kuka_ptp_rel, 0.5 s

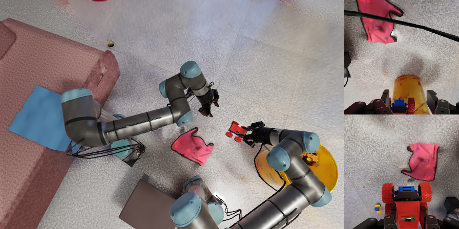R joints 67 -102 98 -73 -62 -117, 422 -203 489, -1 51 -86, -100 -2 0, 38. L joints 52 -94 101 -120 -117 45, 435 -20 503, 1 -58 -82, 100 1 0, 63. Camera 76 3 1386, 24 16 -96, 56 -83 0

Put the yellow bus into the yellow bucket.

R: PTP_REL {A1 -10.37, A2 5.31, A3 -6.50, A4 -1.60, A5 -10.80, A6 -9.89}
R: GRIP(0.2)
L: PTP_REL {A1 14.92, A2 3.82, A3 6.23, A4 -3.04, A5 -3.84, A6 13.85}
L: GRIP(62.8)
